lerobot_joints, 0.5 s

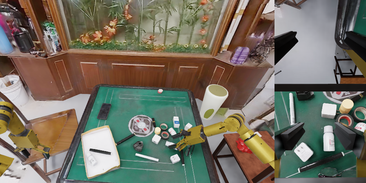R joints -48 38 57 -91 81 74 -33, 510 -225 96, 20 56 -81, 94 -35 -1, 62. L joints 35 49 -63 -115 -77 136 -70, 343 497 142, -1 3 -100, 2 -100 -3, 91. Camera -24 -21 975, 74 2 -67, 6 -100 3
{"right_j1.pos": -48.5, "right_j2.pos": 37.8, "right_j3.pos": 56.5, "right_j4.pos": -91.1, "right_j5.pos": 80.9, "right_j6.pos": 74.0, "right_j7.pos": -33.1, "right_grip.pos": 68, "left_j1.pos": 34.7, "left_j2.pos": 48.5, "left_j3.pos": -62.8, "left_j4.pos": -114.6, "left_j5.pos": -77.3, "left_j6.pos": 136.0, "left_j7.pos": -70.1, "left_grip.pos": 100}

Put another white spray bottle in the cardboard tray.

{"right_j1.pos": -51.7, "right_j2.pos": 35.8, "right_j3.pos": 57.6, "right_j4.pos": -85.2, "right_j5.pos": 83.4, "right_j6.pos": 71.9, "right_j7.pos": -41.8, "right_grip.pos": 69, "left_j1.pos": 34.7, "left_j2.pos": 48.5, "left_j3.pos": -62.8, "left_j4.pos": -114.6, "left_j5.pos": -77.3, "left_j6.pos": 136.0, "left_j7.pos": -70.1, "left_grip.pos": 100}
